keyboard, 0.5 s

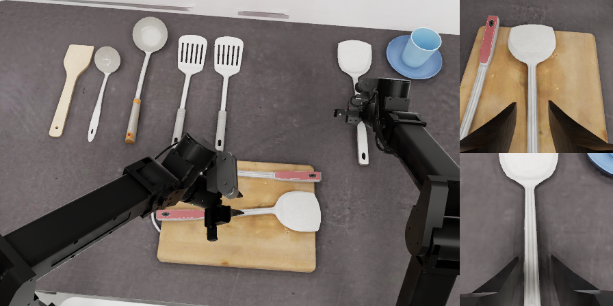R 344 831 513, 4 77 64, 100 1 -8, 34. L 27 762 246, 66 75 2, 3 1 -100, 34. Camera 854, 2 90 43, 100 -2 0

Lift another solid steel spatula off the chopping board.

R> a1 r45 s18 x1 L> x1
